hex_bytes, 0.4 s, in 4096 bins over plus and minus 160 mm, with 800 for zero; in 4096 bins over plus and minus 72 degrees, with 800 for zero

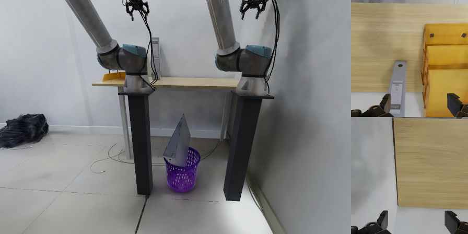R 490 -280 1148, 6 87 49, -100 4 6, 87. L -252 -274 1192, 1 87 49, -100 0 3, 87. Camera 149, 0 35 94, 100 -1 0

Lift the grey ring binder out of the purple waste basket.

90FA61A1979F826857017800800800800800800000
